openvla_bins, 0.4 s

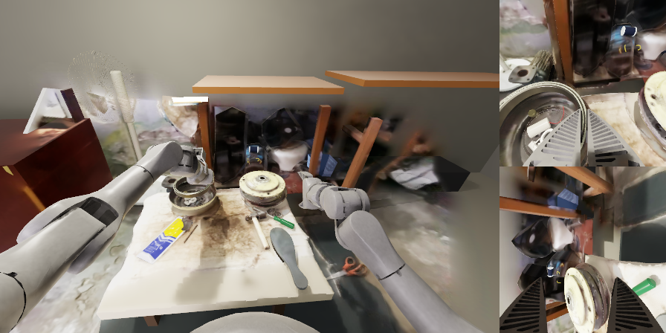R 207 90 808, -7 1 100, 3 100 -1, 119. L -189 71 933, 4 27 96, 100 -1 -4, 7. Base. Camera 665, 1 -87 -50

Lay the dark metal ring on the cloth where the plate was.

128 128 128 128 128 128 255 155 144 101 130 144 138 0 128 128 128
